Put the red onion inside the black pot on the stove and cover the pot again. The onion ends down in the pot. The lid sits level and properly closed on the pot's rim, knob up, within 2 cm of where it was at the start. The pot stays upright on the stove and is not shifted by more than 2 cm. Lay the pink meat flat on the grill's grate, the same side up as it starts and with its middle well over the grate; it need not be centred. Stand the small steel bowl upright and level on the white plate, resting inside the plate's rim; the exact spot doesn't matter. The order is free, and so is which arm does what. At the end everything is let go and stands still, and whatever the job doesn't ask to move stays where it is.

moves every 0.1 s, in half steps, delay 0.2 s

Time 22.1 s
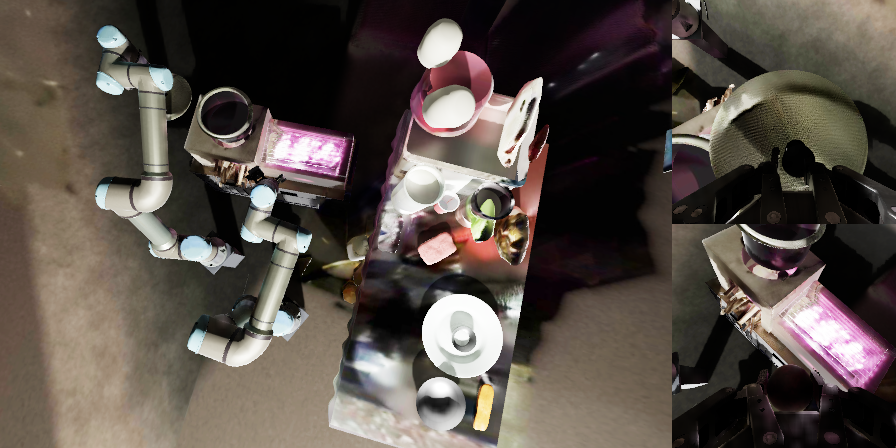C579 R431823354490591541585487551050 L322816442500600500424500565027

R415504629507514507490
R414506627508514509490
R414504627507514510490
R414504627507514510490
R414504627507514510490
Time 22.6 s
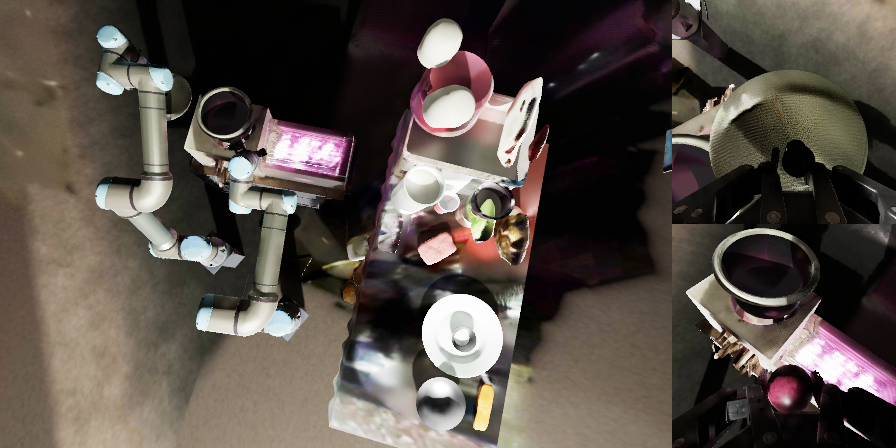C579 R413824380489588547590489541050 L322816442500600500424500565027

R414506627507514510490
R414506627507512510490
R414506627507512510490
R415510626507512510490
R417516625504514510490
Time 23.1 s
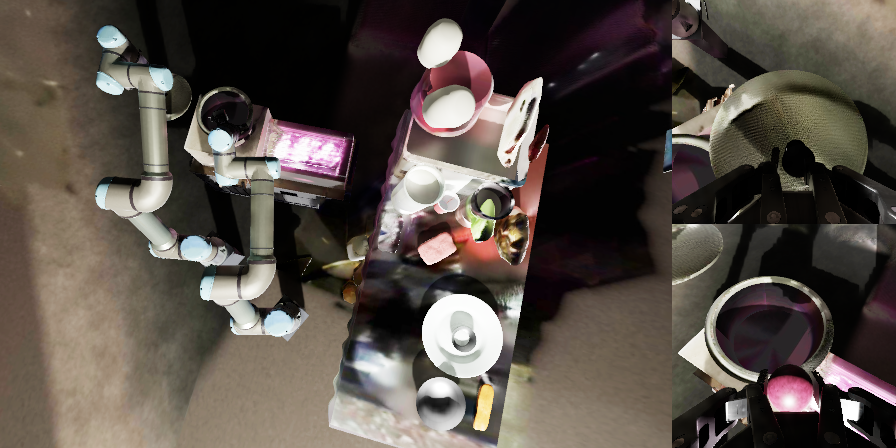C579 R392825413487584553595495530050 L322816442500600500424500565027

R436548598497510506490
R454578574491506503490
R478604540486502500490
R488604525484502498490
R497600511485500495490
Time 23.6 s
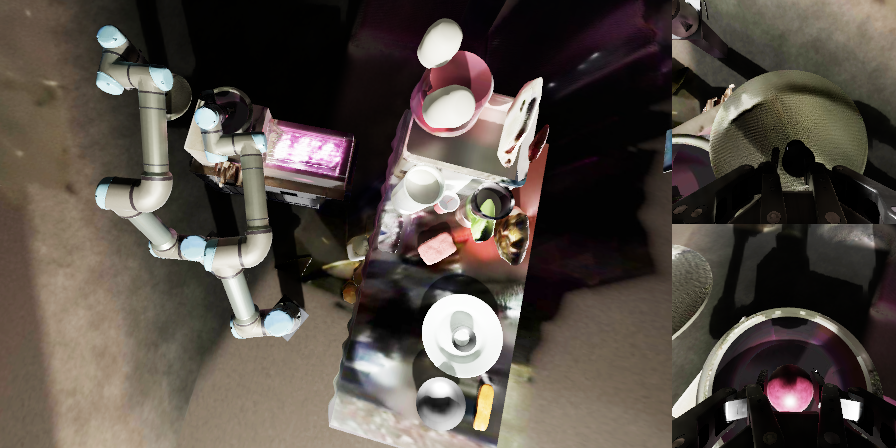C579 R379835433487584552597500524050 L322816442500600500424500565027

R497596511485500495490
R498576507489500497490
R498560504490500498490
R499544499493500498490
R499542499493500498490
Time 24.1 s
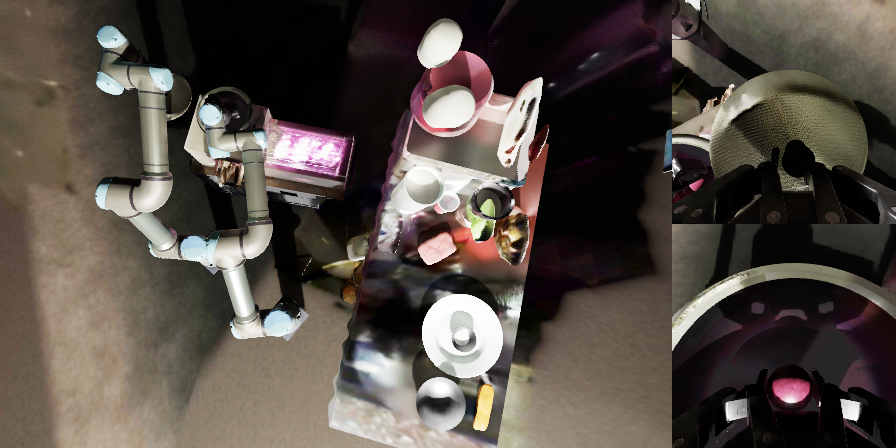C579 R378856436490590543597500523050 L322816442500600500424500565027

R500526500
R500514500
hold
hold
hold
